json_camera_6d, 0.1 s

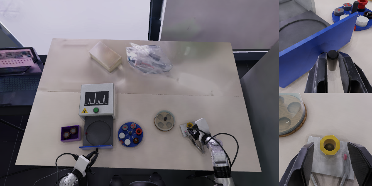R 271 170 952, -32 -35 88, 91 -36 19, 45. L -211 291 889, 51 -53 68, 83 50 -23, 14. Camera 985, 0 -43 -90
{"right": {"position": [0.271, 0.170, 0.952], "rotation": [-0.252, -0.864, -0.437, 0.913, -0.362, 0.190], "gripper": 0.045}, "left": {"position": [-0.211, 0.291, 0.889], "rotation": [0.218, -0.680, -0.700, 0.832, 0.505, -0.231], "gripper": 0.014}}

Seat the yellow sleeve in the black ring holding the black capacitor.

{"right": {"position": [0.269, 0.172, 0.965], "rotation": [-0.250, -0.868, -0.428, 0.912, -0.360, 0.197], "gripper": 0.044}, "left": {"position": [-0.210, 0.293, 0.889], "rotation": [0.214, -0.687, -0.694, 0.827, 0.506, -0.246], "gripper": 0.000}}
